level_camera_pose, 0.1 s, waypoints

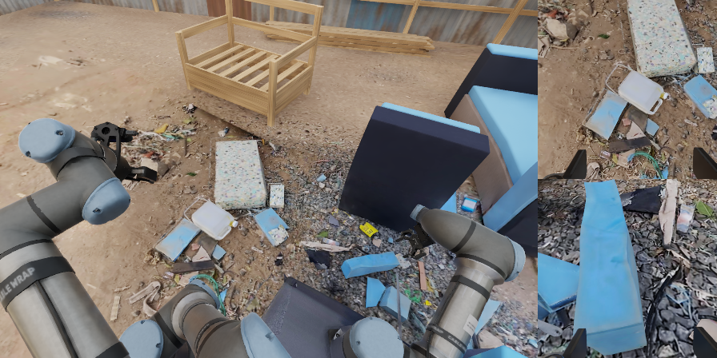R 721 1187 603, -67 74 -6, -6 3 100, 88. L -362 538 477, 0 87 49, 100 0 0, 88. Camera 1326, 2 74 67, 100 -3 0
R680797401433574494494503600088 L409634369500587549600500500088

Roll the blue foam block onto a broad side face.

R682807394429570496491496600088
